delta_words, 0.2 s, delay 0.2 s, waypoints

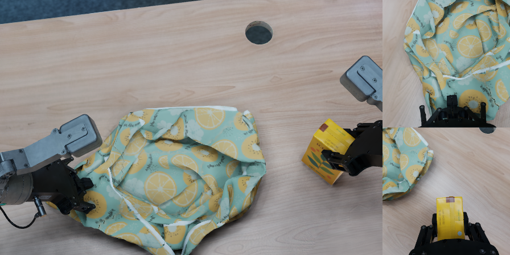R 224 841 338, -43 81 39, 67 0 74, 38. L -165 901 296, 51 82 26, 45 0 -89, 0. Camera 941, 0 92 40, 100 0 0

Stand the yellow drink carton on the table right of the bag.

R down 2 near 1 tipaway 0 open 25 L right 0 tipaway 0
